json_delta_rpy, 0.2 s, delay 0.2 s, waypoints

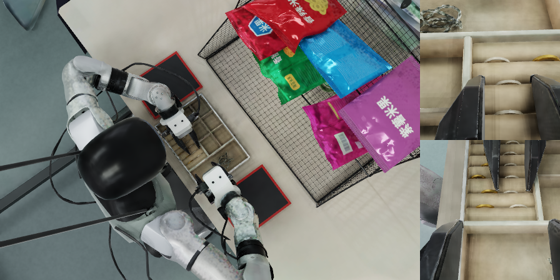R 153 -62 82, 2 83 -56, 100 -2 0, 45. L 166 15 29, -5 -88 -47, -100 5 1, 23. Camera 74 -173 1220, 12 15 -98, 79 -61 0

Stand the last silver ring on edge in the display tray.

{"right": {"position": {"x": 0.3, "y": 0.3, "z": -0.1}, "rotation": {"roll": 0.0, "pitch": -0.1, "yaw": -0.4}, "grip": 0.55}, "left": {"position": {"x": -1.2, "y": 24.3, "z": 22.8}, "rotation": {"roll": 1.1, "pitch": 0.1, "yaw": 0.5}, "grip": 0.55}}
